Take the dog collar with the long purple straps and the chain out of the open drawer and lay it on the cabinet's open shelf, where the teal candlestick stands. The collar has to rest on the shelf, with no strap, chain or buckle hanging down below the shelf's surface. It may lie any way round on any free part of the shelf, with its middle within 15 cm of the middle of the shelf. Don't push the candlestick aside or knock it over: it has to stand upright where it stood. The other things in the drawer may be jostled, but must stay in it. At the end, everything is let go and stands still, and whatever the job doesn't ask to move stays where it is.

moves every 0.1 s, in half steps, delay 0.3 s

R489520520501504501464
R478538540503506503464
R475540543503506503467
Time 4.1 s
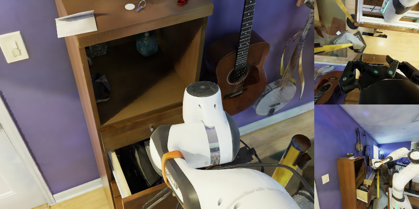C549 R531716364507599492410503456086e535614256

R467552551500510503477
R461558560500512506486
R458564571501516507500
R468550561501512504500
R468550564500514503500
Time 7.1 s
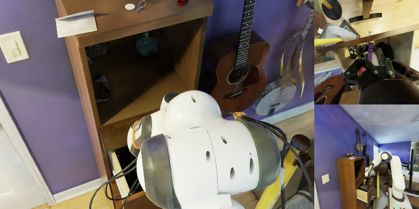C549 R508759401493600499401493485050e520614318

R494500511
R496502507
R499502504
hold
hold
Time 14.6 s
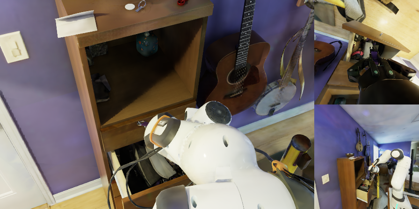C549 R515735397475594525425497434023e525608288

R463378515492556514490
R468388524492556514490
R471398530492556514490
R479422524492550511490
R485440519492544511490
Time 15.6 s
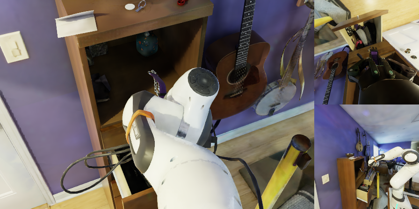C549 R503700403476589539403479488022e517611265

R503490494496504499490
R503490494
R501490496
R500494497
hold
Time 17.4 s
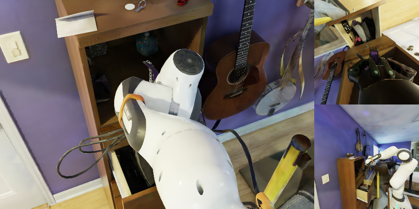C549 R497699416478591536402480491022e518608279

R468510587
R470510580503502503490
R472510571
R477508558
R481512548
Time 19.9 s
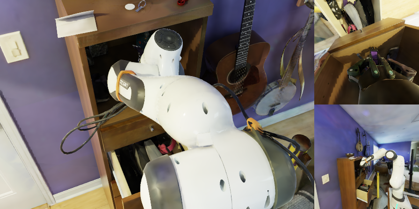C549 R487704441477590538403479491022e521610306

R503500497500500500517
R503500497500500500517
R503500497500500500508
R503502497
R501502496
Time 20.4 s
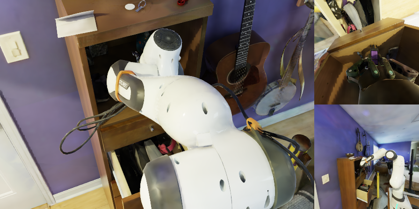C549 R487704441477590538403479491039e521610306

hold
R501502496
hold
hold
hold
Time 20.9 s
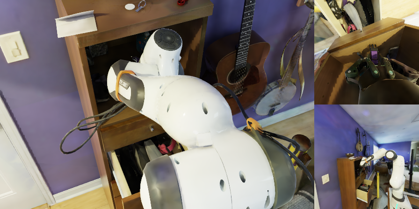C549 R487704441477590538403479491038e521610306

R505486483
R512470470
R524458447
R530452423
R533452412
R523466428
R530456412
R537444396
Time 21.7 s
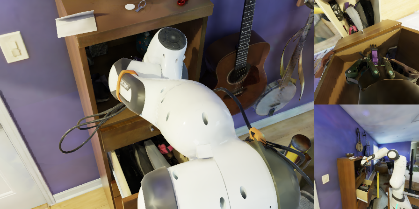C549 R491698435478589539403479492038e520608297

R532456413
R521468436
R507488462
R497502480
R496508490
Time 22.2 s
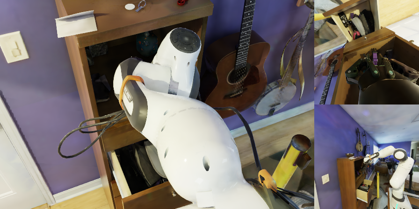C549 R497689422478589539402480493038e519608283

R496508493
R497504497
hold
hold
hold
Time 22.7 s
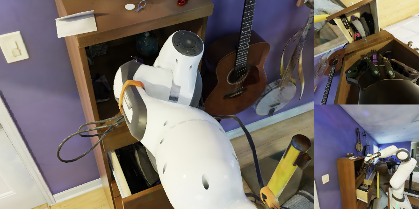C549 R497689419478590538402480492038e518608278

hold
R500498503
R500498503
R500498503
R500498503
R500498503
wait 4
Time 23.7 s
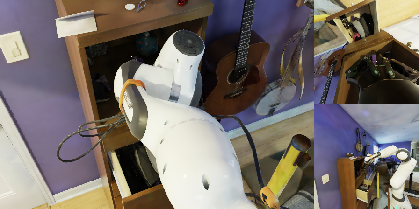C549 R497689419477590538403479491038e518608278

hold
hold
hold
hold
hold
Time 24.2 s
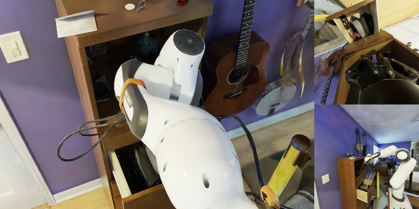C549 R497689419477590538403479491038e518608279

done
